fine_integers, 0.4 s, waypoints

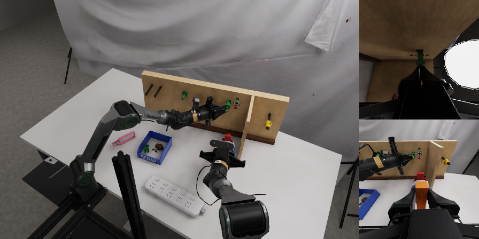R 347 -122 191, 90 23 -38, 25 -97 1, 26. L 545 -21 202, 77 -64 1, 0 2 100, 6. Camera -314 -331 1018, 60 38 -70, 53 -85 0
34674,-12215,19146,-24791,-3198,-16680,2582,54462,-2071,20174,14419,6849,6767,592

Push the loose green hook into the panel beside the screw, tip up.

34676,-12213,19158,-24789,-3199,-16683,0,55184,-1782,20068,14488,6826,6757,0
